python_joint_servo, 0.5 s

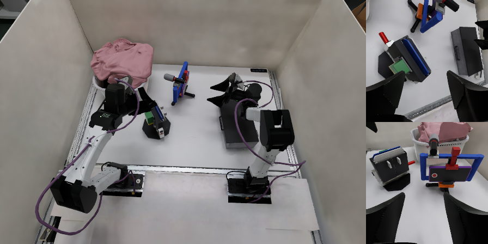R joints 4 107 54 65 -71 11, 403 -109 211, 23 97 7, 97 -24 1, 70. L joints -12 56 56 -31 14 -30, 283 187 259, 76 -41 -50, -10 -84 54, 78. Camera -200 26 988, 49 0 -87, 4 -100 2
right.servo_j([0.077, 1.862, 0.935, 1.138, -1.246, 0.188])
right.gripper.move(0.070)
left.servo_j([-0.216, 0.982, 0.975, -0.546, 0.238, -0.522])
left.gripper.move(0.078)

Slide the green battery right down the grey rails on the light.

right.servo_j([0.076, 1.858, 0.926, 1.118, -1.239, 0.190])
left.servo_j([0.008, 0.972, 0.868, -0.590, 0.658, 0.109])
left.gripper.move(0.085)
